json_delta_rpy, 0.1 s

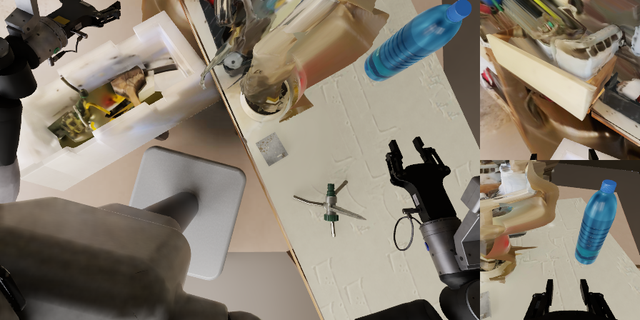R 320 -449 221, 84 31 -46, 37 -93 5, 36. L 473 215 119, 82 -12 -56, -14 -99 -1, 70. Camera 194 -151 717, 5 -3 -100, 26 -96 4

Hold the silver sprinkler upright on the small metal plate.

{"right": {"position": {"x": -20.5, "y": -6.9, "z": -10.4}, "rotation": {"roll": 0.5, "pitch": -2.2, "yaw": -0.5}, "grip": 0.50}}
